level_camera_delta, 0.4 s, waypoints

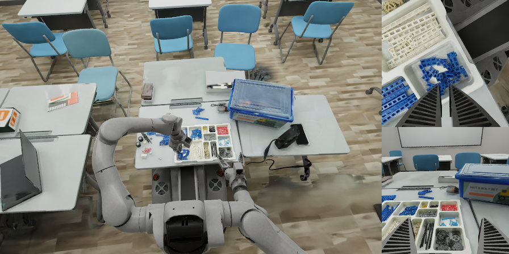R 188 1112 502, -7 37 93, 100 3 7, 119. L -110 1222 582, 1 100 -1, -45 0 -89, 15. Camera 1271, -2 85 53, 100 3 0

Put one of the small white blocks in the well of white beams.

L381495469500531500501
